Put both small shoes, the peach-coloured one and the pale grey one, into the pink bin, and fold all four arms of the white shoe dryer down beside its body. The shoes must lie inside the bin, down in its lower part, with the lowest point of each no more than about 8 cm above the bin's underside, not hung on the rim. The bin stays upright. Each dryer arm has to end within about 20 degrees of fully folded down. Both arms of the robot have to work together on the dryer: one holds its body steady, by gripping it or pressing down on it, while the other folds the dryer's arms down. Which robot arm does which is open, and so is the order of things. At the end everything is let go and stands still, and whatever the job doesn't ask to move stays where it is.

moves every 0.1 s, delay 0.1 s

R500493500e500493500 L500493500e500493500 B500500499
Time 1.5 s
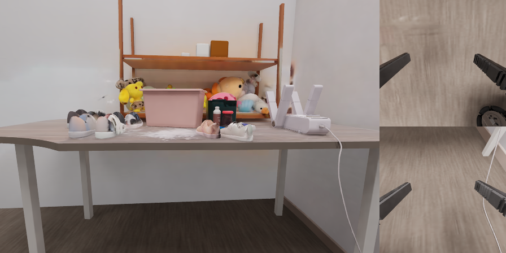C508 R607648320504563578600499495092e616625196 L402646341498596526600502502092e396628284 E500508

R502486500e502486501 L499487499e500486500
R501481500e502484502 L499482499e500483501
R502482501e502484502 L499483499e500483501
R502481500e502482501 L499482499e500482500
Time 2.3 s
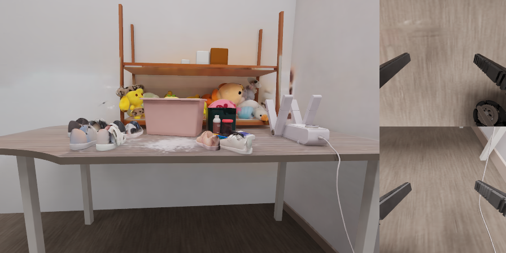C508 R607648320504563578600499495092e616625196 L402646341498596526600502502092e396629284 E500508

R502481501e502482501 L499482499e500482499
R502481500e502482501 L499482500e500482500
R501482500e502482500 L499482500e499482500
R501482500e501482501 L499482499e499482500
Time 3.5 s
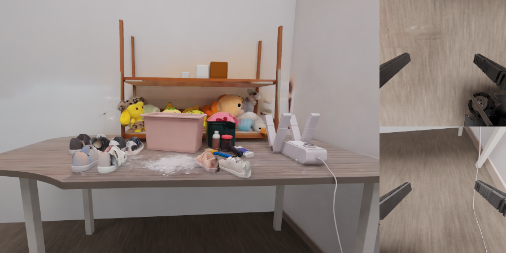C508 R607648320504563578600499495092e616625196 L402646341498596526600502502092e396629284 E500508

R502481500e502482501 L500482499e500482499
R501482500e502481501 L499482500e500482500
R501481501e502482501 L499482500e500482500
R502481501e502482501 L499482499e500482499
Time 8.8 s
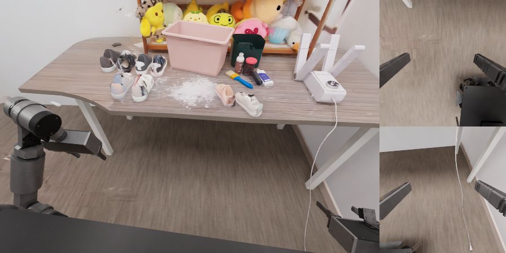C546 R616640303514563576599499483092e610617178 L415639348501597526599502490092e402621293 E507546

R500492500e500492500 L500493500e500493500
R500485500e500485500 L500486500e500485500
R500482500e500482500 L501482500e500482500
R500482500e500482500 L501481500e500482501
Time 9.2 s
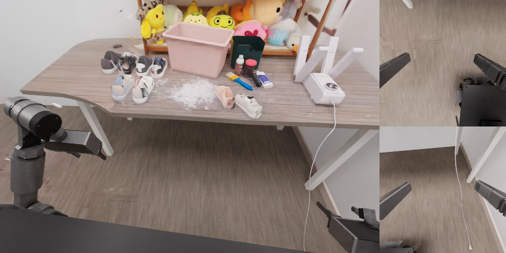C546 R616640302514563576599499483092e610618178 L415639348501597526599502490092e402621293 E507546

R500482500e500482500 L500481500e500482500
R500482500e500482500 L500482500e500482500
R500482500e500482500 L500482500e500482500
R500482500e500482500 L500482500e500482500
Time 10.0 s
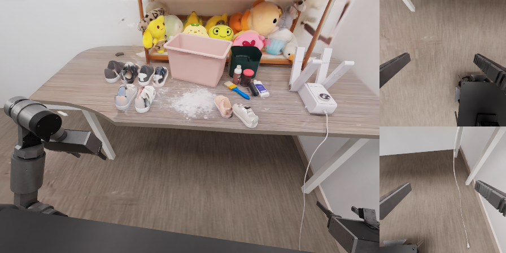C546 R616640302514563576599499483092e610618178 L415638348501597526599502490092e402621293 E507546

R500482500e500482500 L500481500e500482500
R500482500e500482500 L500482500e500482500
R500482500e500481500 L500482500e500482500
R500482500e500481500 L500482500e500482500
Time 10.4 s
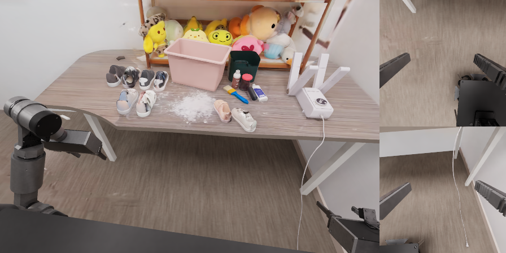C546 R616640302514563576599499483092e610618178 L415638348501597526599502490092e402621293 E507546

R500482500e500482500 L500482500e500482500
R500482500e500482500 L500481500e500482500
R500482500e500481500 L500481500e500481500
R500482500e500482500 L500482500e500482500
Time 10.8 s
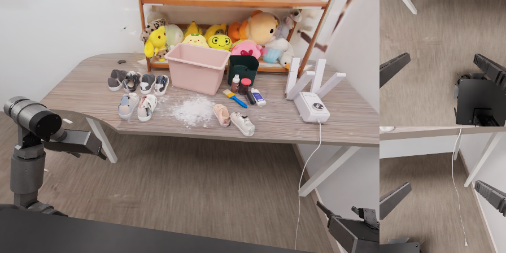C546 R616640302514563576599499483092e610618178 L415638348501597526599502490092e402621293 E507546

R501482500e500482500 L500482500e500482500
R501482500e500482500 L500482500e500482500
R500481500e500481500 L500482500e500482500
R500482500e500482500 L500482500e500482500
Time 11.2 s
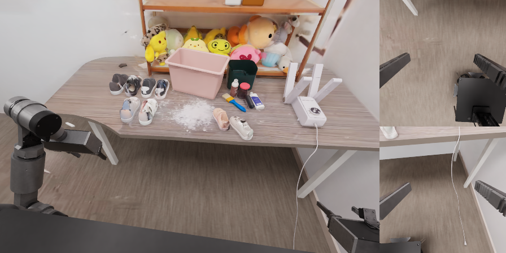C546 R616640302514563576599499483092e610618178 L415638348501597526599502490092e402621293 E507546

R500482500e500482500 L500482500e500482500
R500482500e500482500 L500482500e500482500
R500481500e500481500 L500481500e500481500
R500482500e500481500 L500482500e500482500
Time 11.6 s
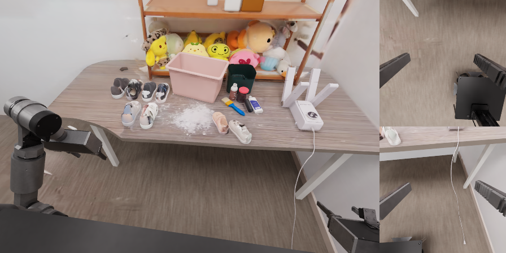C546 R616640302514563576599499483092e610618178 L415638348501597526599502490092e402621293 E507546

R500482500e500482500 L500482500e500482500
R500482500e500482500 L500482500e500482500
R500482500e500482500 L500482500e500482500
R500481500e500482500 L500482500e500482500
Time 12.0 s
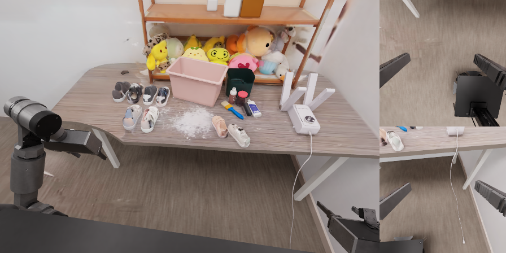C546 R616640302514563576599499483092e610618178 L415639348501597526599502490092e402621293 E507546

R500481500e500481500 L500481500e500482500
R500482500e500481499 L500481500e500482500
R500482500e500482499 L500482500e500482500
R500484500e500484500 L500485500e500485500
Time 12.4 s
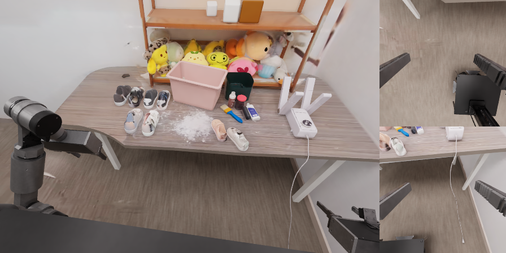C546 R616640302514563576599499483092e610619178 L415639348501597526599502490092e402622293 E507546

R500491499e500491500 L500492500e500492500
R499497499e500497499 L500497500e500497500
R499500500e500500500 Le500499500
Re500500501 Le500499501
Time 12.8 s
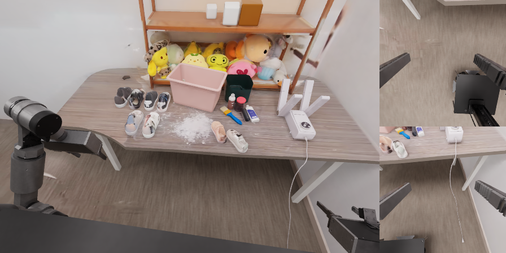C546 R616640302514563576599499483092e609619180 L415639348501597526599502490092e402621293 E507546

Re500500500 Le500499501
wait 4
R489496507498499500500
R478492514497498500500
R465486523496497501500
R457483527494497501500
R452480531494497501500
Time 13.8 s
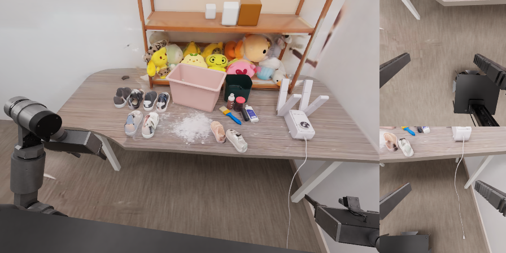C546 R606637309511568572599498486092e605628201 L415639348501597526599502490092e402621293 E507546

R450480532494496501500
R450480532493496501500
R450480532493496501500
R450479531494496501500
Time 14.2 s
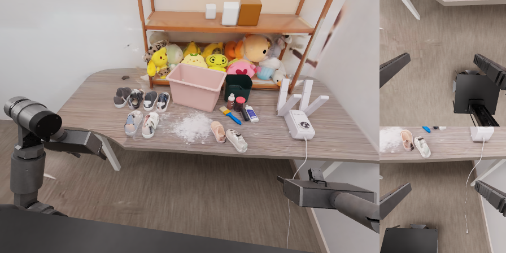C546 R585630322507576565600499492092e590632240 L415639348501597526599502490092e402621293 E507546

R450480530494496501500
R451481529493496501500
R453482529493496501500
R462485523495497501500
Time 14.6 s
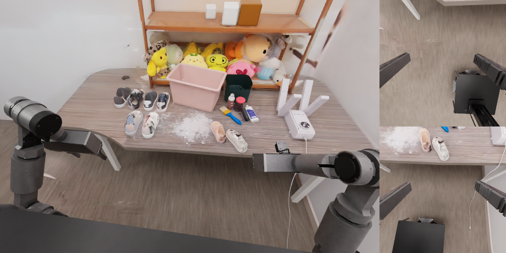C546 R565623335502582557600499498092e577621264 L415639348501597526599502490092e402621293 E507546

R471488517496497501500
R485493509
R495497502
hold
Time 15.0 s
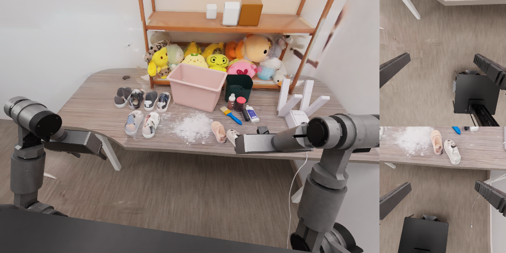C546 R555619341499585553600500502092e570614272 L415639348501597526599502490092e402621293 E507546

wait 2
L502500499e501500500
L506503497499499500500e502500499
L512506494498497499500e503501498
L517509491497495498500e505502497
L522512488496494498500e507503496
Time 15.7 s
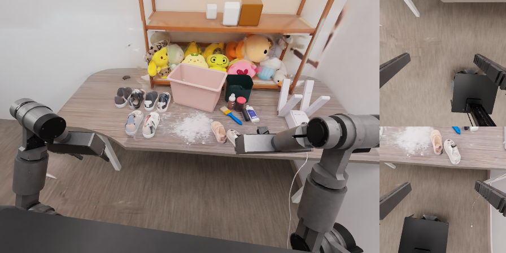C546 R555619341499585553600500502092e570614272 L418640346501597524600500493092e403622292 E507546

L527514484495494498500e509504495
L531516481494493498500e510505494
L533517478494492499500e511505493
L535517474495491499500e512506492
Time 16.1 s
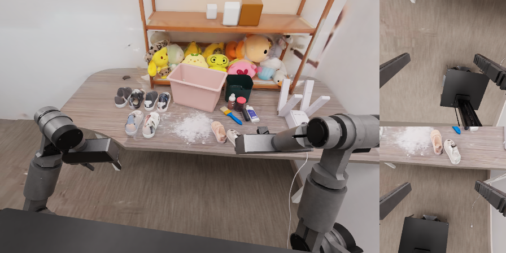C546 R555619341499585553600500502092e570614272 L430647339502599517600497504092e406624289 E507546

L536517471495490499500e512506491
L536516469494490499500e513505491
L536514467494491499500e514505490
L535513465495491499500e514505489
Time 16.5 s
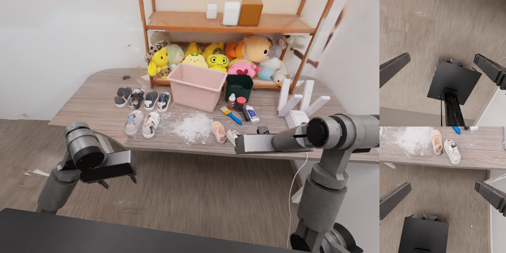C546 R555619341499585553600500502092e570614272 L445654326501600509598497520092e411627286 E507546

L533512465496491500500e513505489
L530510465496491500500e513504489
L527508466497491500500e512504489
L524506468497492500500e511503490
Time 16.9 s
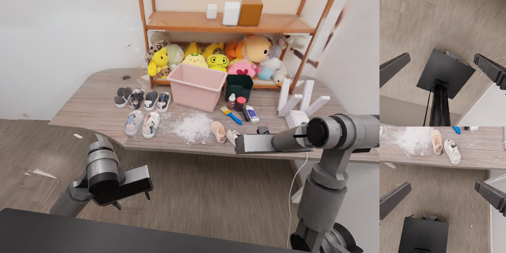C546 R555619341499585553600500502092e570614272 L458659312501600503594498534092e417629281 E507546

L521505471497493500500e510502491
L518504475498494499500e508502492
L514502480499495499500e506502493
L510501485499497500500e505501495
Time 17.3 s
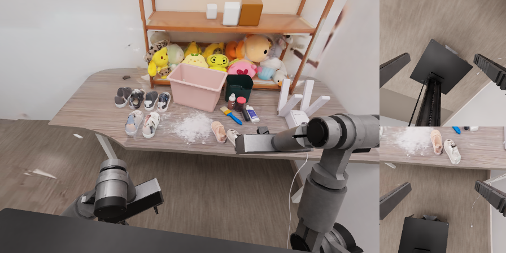C546 R555619341499585553600500502092e570614272 L466661300501600499590500544092e420630278 E507546

L506500491e504500498
L502500496e501500499
hold
hold
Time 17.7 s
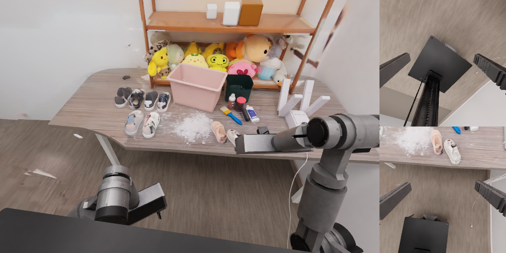C546 R555619341499585553600500502092e570614272 L468661297501600498589500546092e422630277 E507546

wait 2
B504498499
B509495499
B513493498
B515491498
B516490498
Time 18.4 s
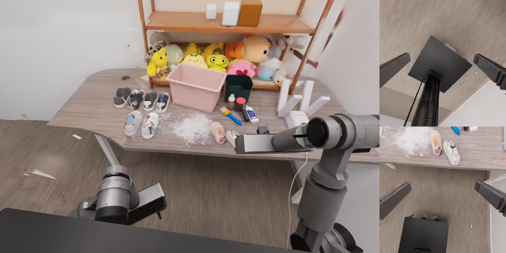C546 R555619341499585553600500502092e570614272 L468661297501600498589500546092e422630277 E507546

B516490498
B516490498
B516490498
B516490498
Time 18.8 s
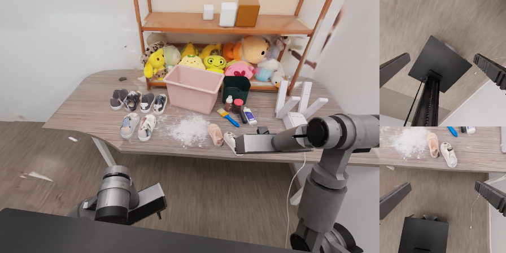C546 R555619341499585553600500502092e570614272 L468661297501600498589500546092e422630277 E507546

B516491498
B516491498
B516491498
B516490498
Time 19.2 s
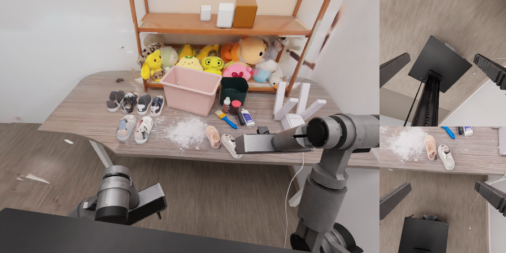C546 R555619341499585553600500502092e570614272 L468661296501600498589500546092e422630277 E507546

B516490498
B517490498
B517490498
B517491498
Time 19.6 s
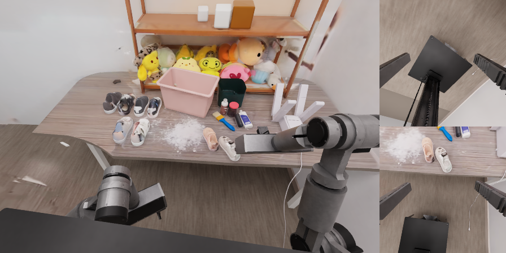C546 R555619341499585553600500502092e570614272 L468661296501600498589500546092e422630277 E507546

B516491498
B516491498
B516490498
B516490498
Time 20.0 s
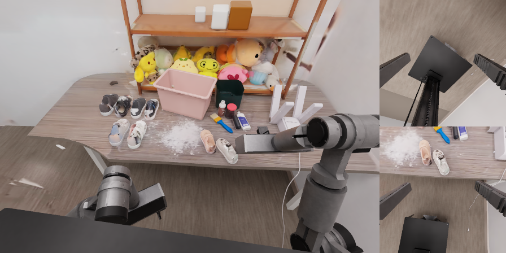C546 R555619341499585553600500502092e570614272 L468661296501600498589500546092e422630277 E507546

B516490498
B516490498
B516490498
B516491498
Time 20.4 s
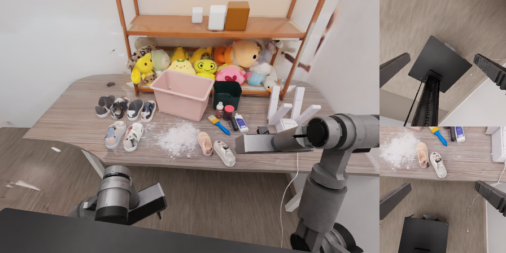C546 R555619341499585553600500502092e570614272 L468661296501600498589500546092e422630277 E507546

B516491498
B516491498
B516490498
B516490498
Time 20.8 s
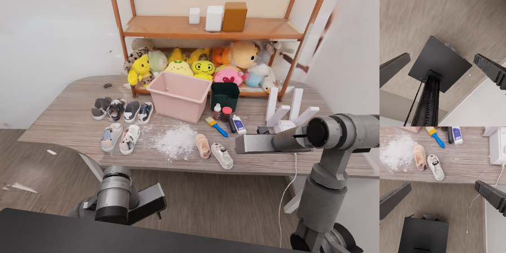C546 R555619341499585553600500502092e570614272 L468661296501600498589500546092e422630277 E507546

B517490498
B517490498
B517491498
B516491498
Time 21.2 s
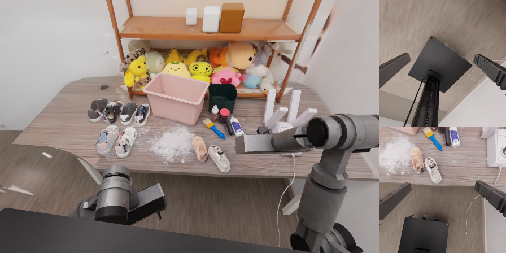C546 R555619341499585553600500502092e570614272 L468661296501600498589500546092e422630277 E507546

B516491498
B516490498
B516490498
B516490498
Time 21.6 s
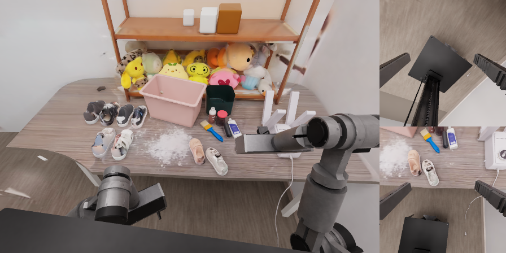C546 R555619341499585553600500502092e570614272 L468661296501600498589500546092e422630277 E507546

B516490498
B516491498
B516491498
B516491498
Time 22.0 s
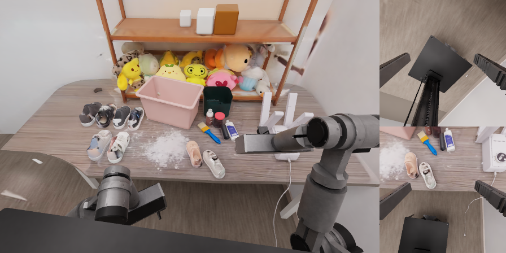C546 R555619341499585553600500502092e570614272 L468661296501600498589500546092e422630277 E507546

B516490498
B516490498
B516490498
B516490498
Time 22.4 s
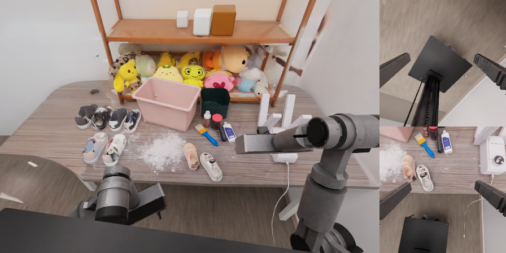C546 R555619341499585553600500502092e570614272 L468661296501600498589500546092e422630277 E507546

B516491498
B516491498
B517491498
B517490498
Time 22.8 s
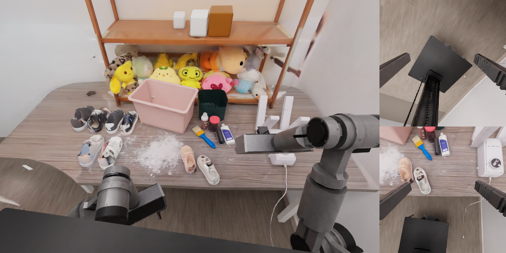C546 R555619341499585553600500502092e570614272 L468661296501600498589500546092e422630277 E507546

B517490498
B516490498
B516490498
B516491498
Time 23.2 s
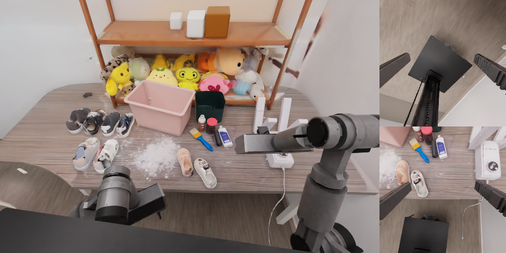C546 R555619341499585553600500502092e570614272 L468661296501600498589500546092e422630277 E507546

B516491498
B516491498
B516490498
B516490498
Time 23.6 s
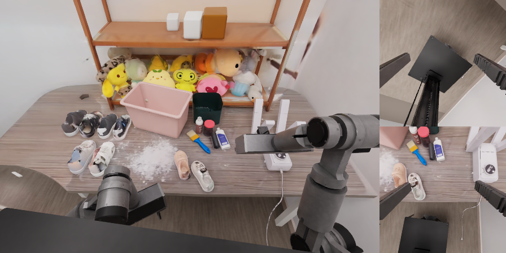C546 R555619341499585553600500502092e570614272 L468661296501600498589500546092e422630277 E507546

B516490498
B516490498
B516491498
B516491498
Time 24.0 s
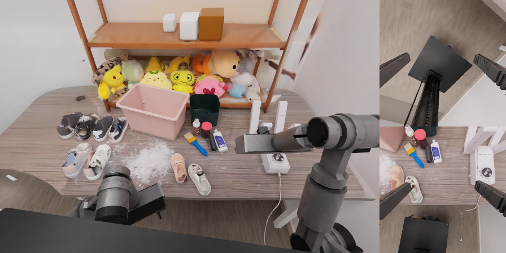C546 R555619341499585553600500502092e570614272 L468661296501600498589500546092e422630277 E507546

B516491498
B516490498
B516490498
B517490498
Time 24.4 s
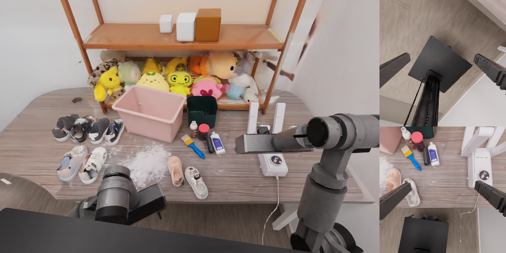C546 R555619341499585553600500502092e570614272 L468661296501600498589500546092e422630277 E507546

B517490498
B517491498
B516491498
B516491498
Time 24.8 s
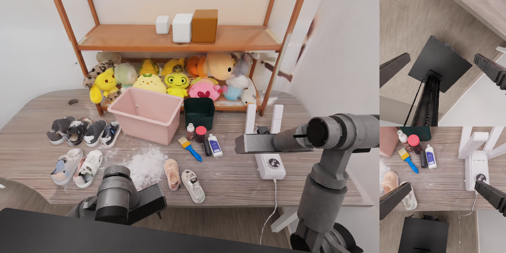C546 R555619341499585553600500502092e570614272 L468661296501600498589500546092e422630277 E507546

B516490498
B516490498
B516490498
B516490498
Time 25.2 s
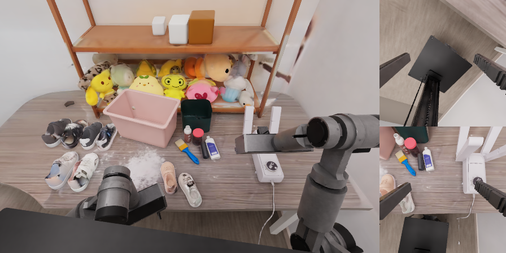C546 R555619341499585553600500502092e570614272 L468661296501600498589500546092e422630277 E507546

B516491498
B516491498
B516491498
B516490498
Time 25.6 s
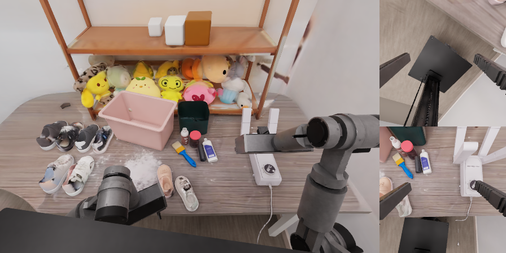C546 R555619341499585553600500502092e570614272 L468661296501600498589500546092e422630277 E507546

B516490498
B516490498
B517490498
B517491498
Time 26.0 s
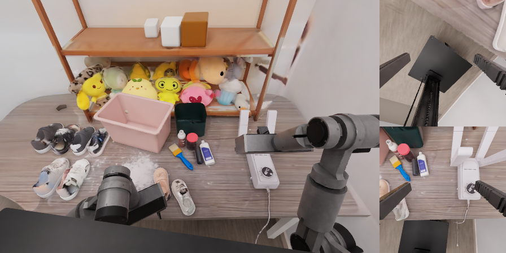C546 R555619341499585553600500502092e570614272 L468661296501600498589500546092e422630277 E507546

B517491498
B516491498
B516490498
B516490498
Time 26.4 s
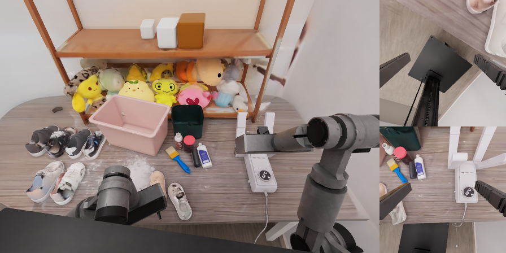C546 R555619341499585553600500502092e570614272 L468661296501600498589500546092e422630277 E507546

B516490498
B516490498
B516491498
B516491498
